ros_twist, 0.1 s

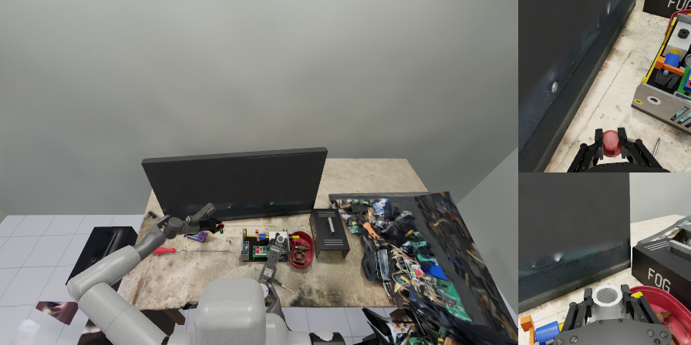R 431 -156 176, 92 -38 -3, -38 -92 0, 36. L 534 132 144, 43 -69 -58, -85 -53 0, 19. Camera -82 -40 1149, 70 -2 -72, -2 -100 1

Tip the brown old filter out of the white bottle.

right_twist: {linear: {x: -0.001, y: -0.003, z: 0.007}, angular: {x: 0.00, y: 0.00, z: 0.00}}
right_gripper: {position: 0.000}
left_twist: {linear: {x: -0.009, y: 0.001, z: 0.014}, angular: {x: 0.00, y: 0.00, z: 0.00}}
left_gripper: {position: 0.000}
